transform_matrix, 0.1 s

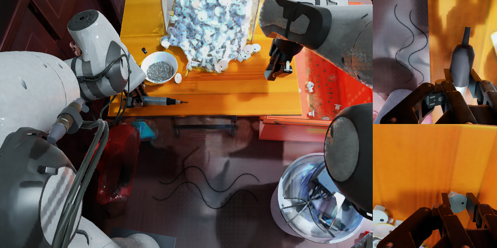R 584 -115 37, -16 20 -97, -97 -20 12, 29. L 449 263 34, 0 -14 -99, 99 11 -2, 28. Camera 73 -1 810, 37 14 -92, 16 -98 -9
right matrix: 0.170 -0.973 -0.157 0.584 -0.960 -0.199 0.195 -0.115 -0.221 0.118 -0.968 0.037; gripper: 0.029
left matrix: -0.107 0.994 0.000 0.449 0.984 0.106 -0.143 0.263 -0.142 -0.015 -0.990 0.034; gripper: 0.028

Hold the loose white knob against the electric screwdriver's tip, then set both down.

right matrix: 0.158 -0.975 -0.156 0.592 -0.970 -0.183 0.163 -0.126 -0.187 0.125 -0.974 0.027; gripper: 0.000
left matrix: -0.122 0.992 0.013 0.455 0.986 0.123 -0.115 0.280 -0.116 -0.001 -0.993 0.018; gripper: 0.000
